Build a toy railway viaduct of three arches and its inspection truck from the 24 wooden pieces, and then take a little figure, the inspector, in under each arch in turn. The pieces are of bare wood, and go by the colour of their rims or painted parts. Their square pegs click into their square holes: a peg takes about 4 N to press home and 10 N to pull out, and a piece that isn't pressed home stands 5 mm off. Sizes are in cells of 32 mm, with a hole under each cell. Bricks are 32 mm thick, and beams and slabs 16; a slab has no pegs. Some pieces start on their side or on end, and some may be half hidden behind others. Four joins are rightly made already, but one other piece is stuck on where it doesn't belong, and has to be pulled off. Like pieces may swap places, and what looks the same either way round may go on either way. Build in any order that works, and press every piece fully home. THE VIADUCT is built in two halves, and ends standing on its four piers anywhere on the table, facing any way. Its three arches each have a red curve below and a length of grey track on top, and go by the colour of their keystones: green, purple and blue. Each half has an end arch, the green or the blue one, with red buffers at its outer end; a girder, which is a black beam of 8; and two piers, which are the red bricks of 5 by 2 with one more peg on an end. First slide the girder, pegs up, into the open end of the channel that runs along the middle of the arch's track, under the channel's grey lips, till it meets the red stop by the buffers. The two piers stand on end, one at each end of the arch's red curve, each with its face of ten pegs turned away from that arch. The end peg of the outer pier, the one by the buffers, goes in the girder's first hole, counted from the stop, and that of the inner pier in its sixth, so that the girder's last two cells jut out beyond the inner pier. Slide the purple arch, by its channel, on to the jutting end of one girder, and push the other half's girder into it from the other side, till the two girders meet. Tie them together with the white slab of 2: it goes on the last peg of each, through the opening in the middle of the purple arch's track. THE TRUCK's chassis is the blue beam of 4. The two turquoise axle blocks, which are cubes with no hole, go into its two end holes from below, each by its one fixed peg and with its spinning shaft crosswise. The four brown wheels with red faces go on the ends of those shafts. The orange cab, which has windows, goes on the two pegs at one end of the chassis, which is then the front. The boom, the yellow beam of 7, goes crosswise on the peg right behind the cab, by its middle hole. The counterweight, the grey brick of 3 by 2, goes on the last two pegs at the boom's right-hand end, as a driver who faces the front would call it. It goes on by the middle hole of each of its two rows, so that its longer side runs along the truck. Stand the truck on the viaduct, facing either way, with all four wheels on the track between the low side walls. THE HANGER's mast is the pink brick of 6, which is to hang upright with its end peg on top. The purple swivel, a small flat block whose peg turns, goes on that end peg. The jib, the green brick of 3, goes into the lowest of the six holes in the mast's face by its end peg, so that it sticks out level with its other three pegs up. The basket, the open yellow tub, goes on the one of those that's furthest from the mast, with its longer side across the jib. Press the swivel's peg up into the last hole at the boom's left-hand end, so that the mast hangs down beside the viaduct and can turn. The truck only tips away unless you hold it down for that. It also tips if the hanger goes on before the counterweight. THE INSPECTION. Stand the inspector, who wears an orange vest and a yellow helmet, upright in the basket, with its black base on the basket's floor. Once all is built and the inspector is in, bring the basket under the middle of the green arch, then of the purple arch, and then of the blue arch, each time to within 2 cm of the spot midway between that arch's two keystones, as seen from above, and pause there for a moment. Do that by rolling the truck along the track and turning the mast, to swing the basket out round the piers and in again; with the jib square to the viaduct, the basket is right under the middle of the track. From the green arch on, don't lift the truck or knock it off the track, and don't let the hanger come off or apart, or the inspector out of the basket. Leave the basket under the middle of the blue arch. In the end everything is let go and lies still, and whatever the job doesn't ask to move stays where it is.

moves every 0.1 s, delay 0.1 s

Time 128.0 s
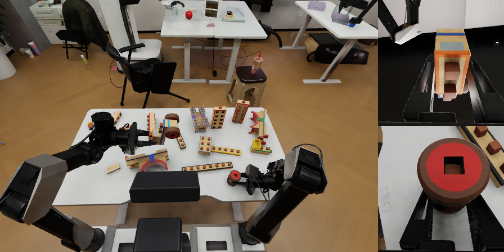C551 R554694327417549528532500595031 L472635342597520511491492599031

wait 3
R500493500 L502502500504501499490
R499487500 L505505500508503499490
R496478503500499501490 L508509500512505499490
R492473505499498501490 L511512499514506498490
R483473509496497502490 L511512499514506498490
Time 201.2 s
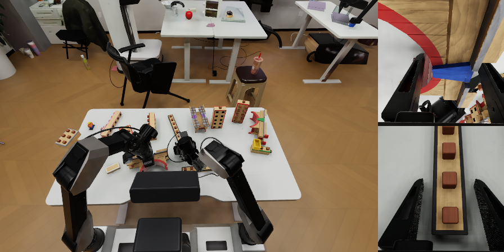C551 R492700383469549581594501535047 L460689348513597518472486595048

R500500500500500499461 L499500500500500500460
R500501499500500499470 L499500500500500500463
R500501499500499499470 L499500500500500500463
R500501499500499499470 L499500500500500500463
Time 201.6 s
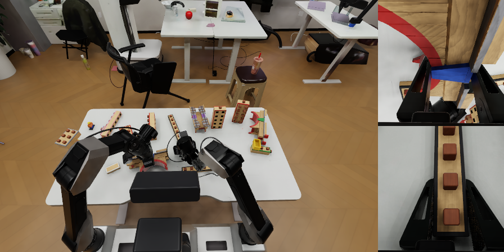C551 R492700383469550581594501535031 L460689348513597518472486595038

hold
hold
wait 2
R500492500 L500492500
R500485501 L500483500
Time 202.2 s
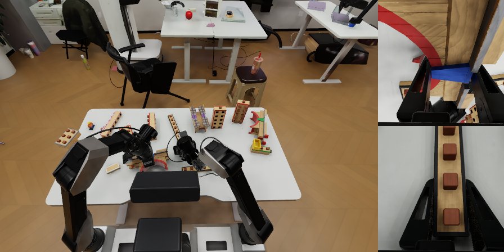C551 R492700383469550581594500535031 L459689348513597518472486595038

R502476495498499501490 L499476500504504499490
R503467492498498503490 L499469502509508496490
R506463485497497506490 L498474501511511496490
R509465479495496509490 L497483500511512496490
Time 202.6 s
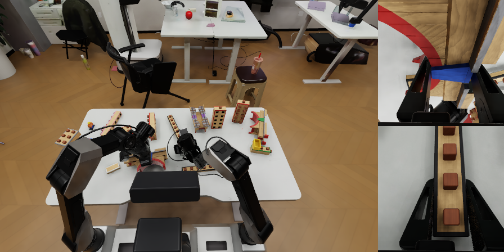C551 R493693380467554578592502538031 L458682347515597521479482596038

R510475481495496507490 L498491499508509497490
R511478481494497506490 L498493496506509496490
R511476477493496507490 L500492496506512495490
R510477480495496506490 L499492496506509496490
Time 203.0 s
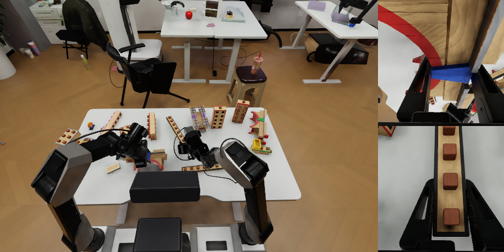C551 R496685371457558569589514544031 L457680345523594526494475597038

R511474481495497507490 L500494496504509495490
R512475476493496507490 L502495493503512493490
R511477480495497506490 L501495496502510494490
R510475481495497507490 L501493498503509493490
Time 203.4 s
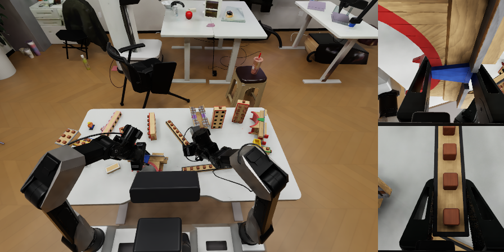C551 R500677362448561560584525548031 L457680342533591524507472596038

R510476476493495507490 L501491501505510491490
R510477480495497506490 L500492502504508493490
R510474481496497507490 L497488510508506493490
R510474477494495508490 L496484517511506492490
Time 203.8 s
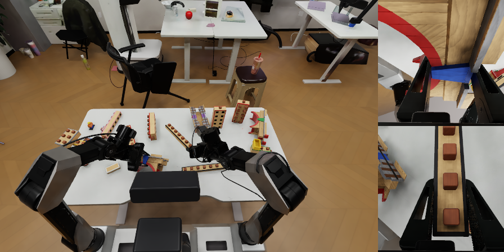C551 R504670353440563549579536550031 L457678342544587522517468593038

R510476482495497506490 L494484517511504493490
R510474482495497506490 L492483521512502494490
R510473477493496508490 L489480526515501495490
R509475481496497507490 L490481525514500495490
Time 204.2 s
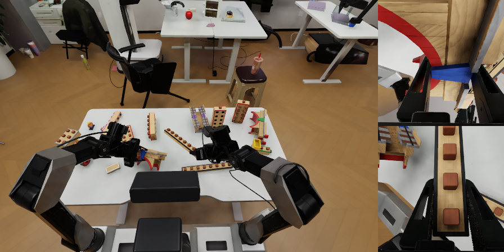C551 R508661342431562536571550550031 L453674349552579533519452585038

R511473479495496507490 L489477528515501495490
R512471472492494508490 L487473534518503496490
R512470475494496508490 L494474536515505496490
R508475483496497506490 L503479529510507496490
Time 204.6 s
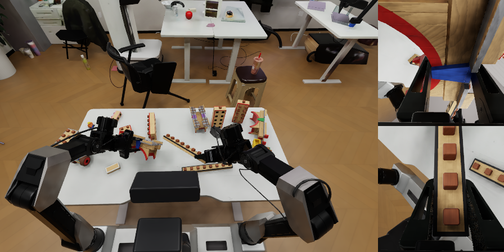C551 R512653333424560525563561548031 L448667358557570543519438576038

R505482487497497505490 L508485522506507496490
R504485491498498504490 L507488517504506497490
R503489494 L504489513504504499490
R500493499500500502490 L506491509503503499490
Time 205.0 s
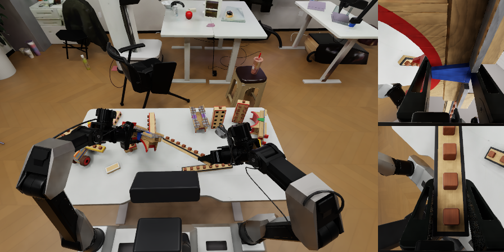C551 R514647328420557518558567547031 L450664366563565542523433570038

R497496501 L509492506502504498490
R496497503 L510493505501505498490
R496497504 L510494505501504498490
R496498503 L510493506502504498490
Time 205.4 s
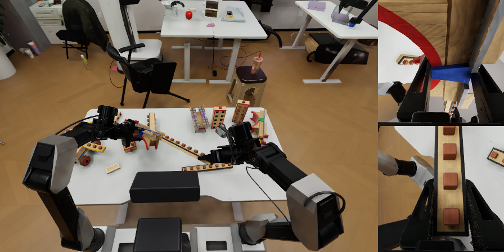C551 R514646328419556518557568546031 L451663368566565539525433570038

R495498503 L510493505502505499490
R496498502 L508493504501504499490
R498498501 L506493503
R499497501 L504493502
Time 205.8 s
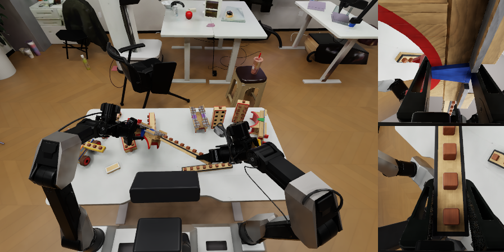C551 R512647328419556518557568547031 L453663369568564535527433569038

R499497501 L504494501503501499490
R499497501 L504494500503501499490
R499497501 L504493500
R499498501 L502493501
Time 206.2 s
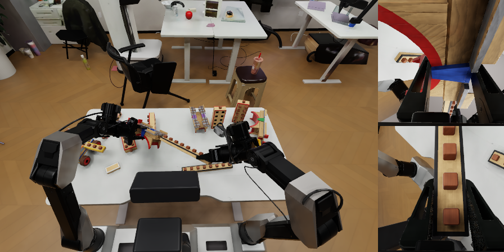C551 R512646329419555518557568547031 L454663369568564535527433569038

L501495501
L501498501
hold
hold
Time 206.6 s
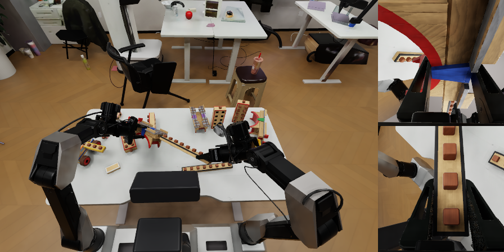C551 R512646329419555518556568547031 L454662369569563536527431568038

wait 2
R500502501500499501490
R499503503
R498505503500498500490
R498506504
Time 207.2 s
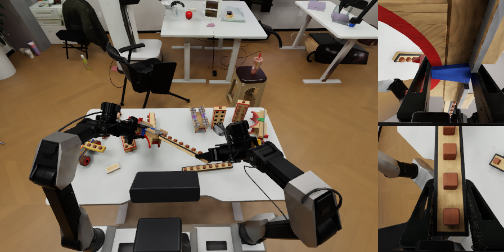C551 R511646329418554518555568548031 L455661369569563536527431567038

R495505506
R491504507
R494503505
R498501503
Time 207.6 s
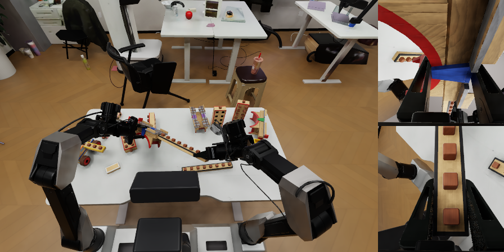C551 R509648332418555517555568548031 L455661369569563536527431567038

R500499503
R500499502
R496501504
R494502506
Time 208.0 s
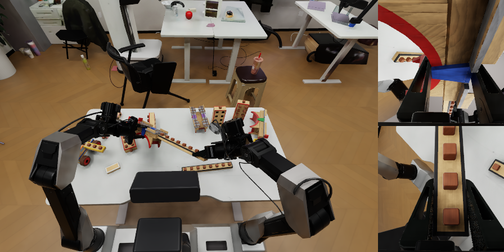C551 R508647332418555516555568548031 L455661370569563536527431567038

R493502506
R494502505
R495502505
R495502505
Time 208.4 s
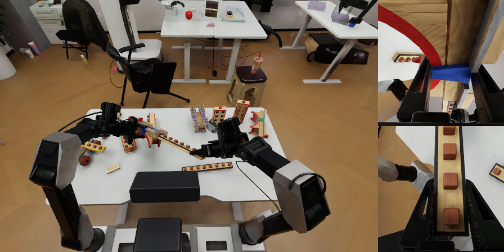C551 R506648334418555516555568548031 L455661370569563536527431567038

R494501505
R495501504
R498500502
hold
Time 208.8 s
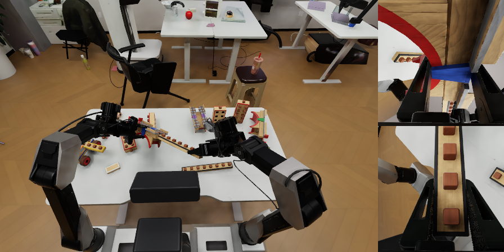C551 R504649336418555516555568548031 L455662370569563536527431567038

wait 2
R495501505 L500500499
R490503509 L501500499
R487503512501499501490 L501499498
R487503511 L501498498
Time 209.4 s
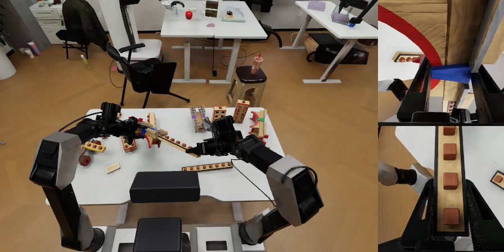C551 R501650338418555516555568548031 L455662369569563536527432568038

R486503511 L501497498
R486503511501501500490 L502498498
R487503509 L502498499
R492501506 L502498499
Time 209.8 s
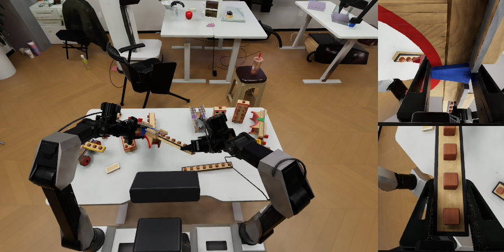C551 R496651341418554517555568548031 L455662369568563536527432568038

R494501505
R494501505
R493501505
R493501505500501499490
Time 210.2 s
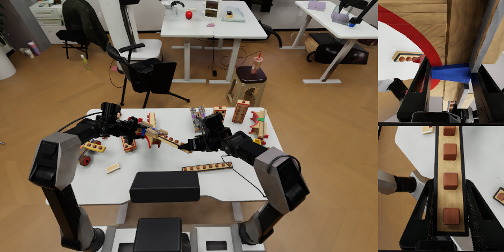C551 R494652343418554517555568548031 L455661369568563536527432568038

R493501505
R493501505
R496501504
R498501502
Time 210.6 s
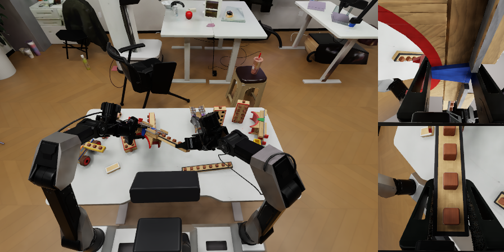C551 R491652344418555517556568548031 L455661369569563536527432568038

hold
hold
R494502506
R488504510
R484505513
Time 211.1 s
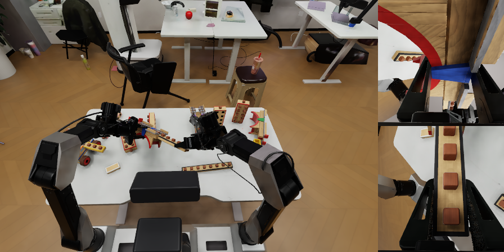C551 R489653346418555517556568548031 L455661369569563536527431567038

R484505513
R485505513
R485505513
R485505513
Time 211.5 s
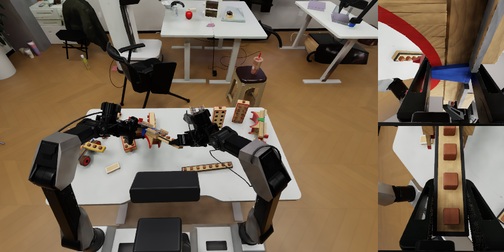C551 R484654350418555517556568548031 L455661369569563536527431567038

R484505513501501501490
R485505512
R488504511
R491503509
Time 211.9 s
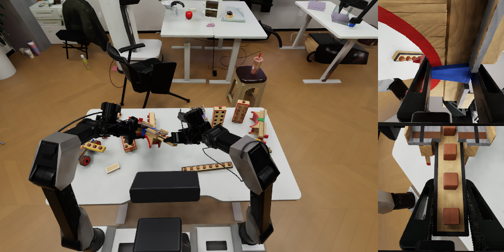C551 R477657355418554518556568548031 L455661369569563536528431567038

R495501506 L501500499499501499490
R497500505 L504499496499502498490
R498500505 L506498495499503498490
R498500505502501501490 L508498493499504498490
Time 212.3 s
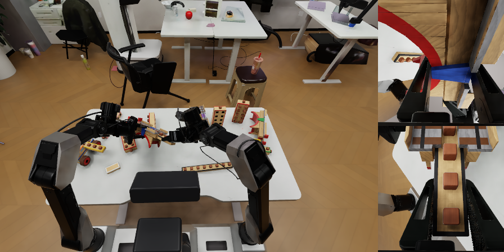C551 R476657355418554518555568548031 L454661370568563537527431567038

R499500504 L506498495499503498490
R500501503501501500490 L504499497499502499490
R501500502 L502500499500501499490
R501500502 L502500499
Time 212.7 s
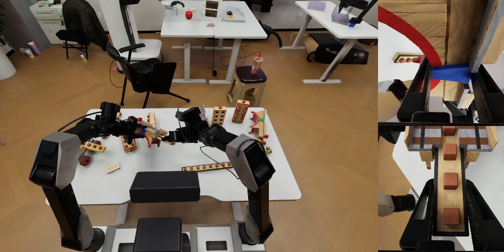C551 R476657356418554518555568548031 L454661370568563537527431567038

L502500498
R500500502 L502499498
R500500502 L502499498
R501500502 L502499498
R501499502 L502499498
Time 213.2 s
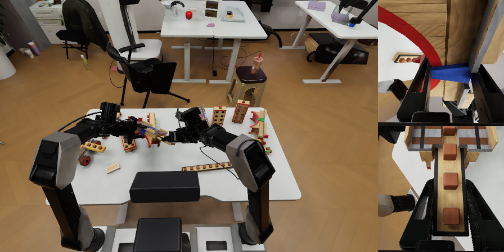C551 R476657356418554518556568548031 L454661370569563537527431567038

L502500498
L502500498
L502500498
L502500498
L502499499
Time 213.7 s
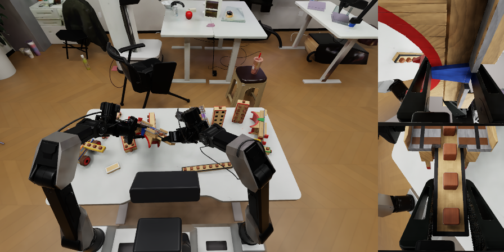C551 R476657356418554518556568548031 L454661370569563537527431567038

L502499499
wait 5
R499500501499500500521
R499500501499500500521
R500501500499499500517
R502506495497499499500 L491501508502496503490
R502506496 L491501508501496502490
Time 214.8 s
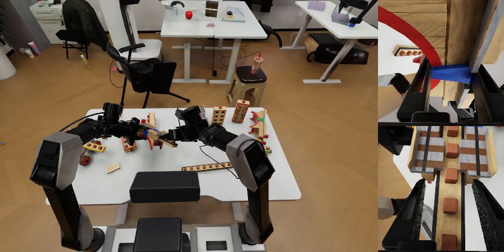C551 R475655357418553520555568549051 L457661368571562533529432567038

R501503496 L495499505
R500501498 L498499503
R506497497 L495502492498497503490
R513492495 L492504481494494505490
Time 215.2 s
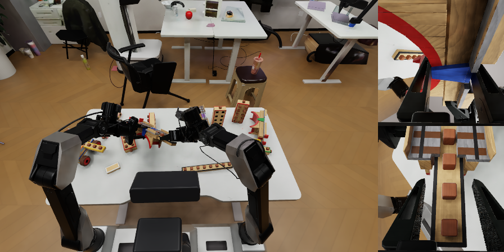C551 R476657356418554518555568548051 L455661369569563536528432568038

R522486493 L492505470491491506490
R526481492 L492506465489490507490
R525482493 L495508467488489508490
R522485494 L497508474489488508490
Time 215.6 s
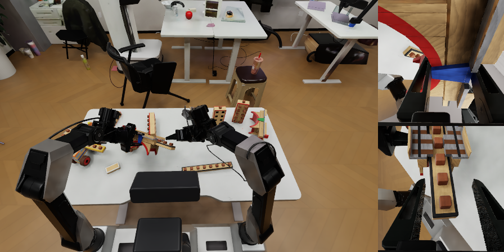C551 R484652354418554518555568548051 L451664359558573536522444580038

R512492496 L501507479490489508490
R505497499 L501507481490489508490
L502507483490489508490
L502507484490488508490
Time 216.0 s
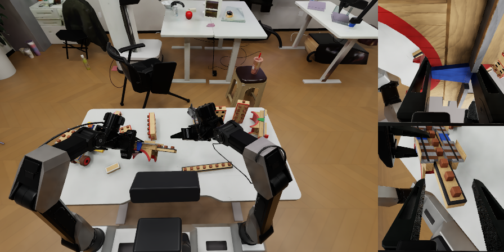C551 R488648353418554519555568548051 L451666351543584533511458590038

L502509485489488508490
L502510486489489508490
L506516492489489508490
L509521496489488508490
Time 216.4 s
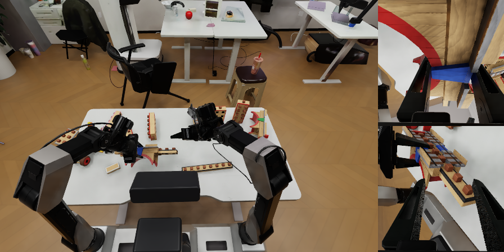C551 R488648353418554519555568548051 L451669346529592527497473596038

L512528502490490508490
L512530504491493507490
L510527504493495506490
L505516501496497504490
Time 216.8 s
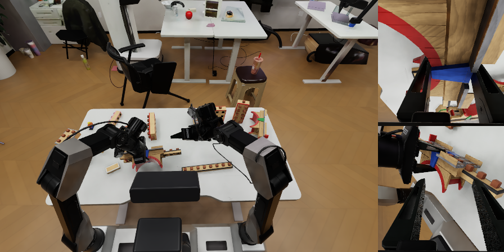C551 R488648353418554519555568548051 L456679347518596519485484598038

L501513499498499502490
L500514499
L499516499
L499515498498499502490
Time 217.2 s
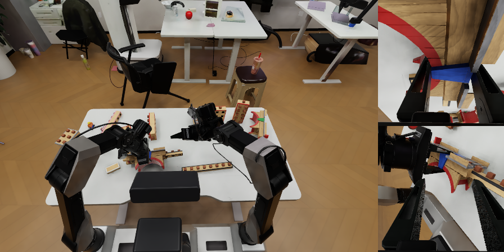C551 R488648353418554519555568548051 L457684348517597517483486598038

L499510498
L499509498
L499509498
L499511497
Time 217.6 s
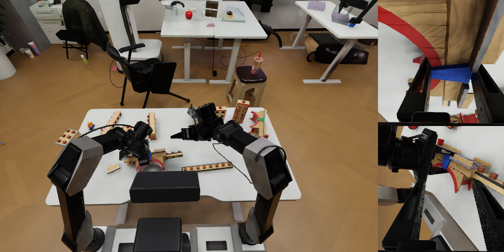C551 R488648353418554519555568548051 L457686348517597517483486597038

L499509497
L498508498
L498508498
L498506498
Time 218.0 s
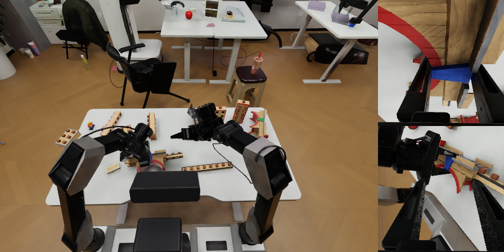C551 R488648353418554519555568548051 L457688348517597517483486597038

L498505498
L498505499
L498505499
L499505499
L499505498
L498504499
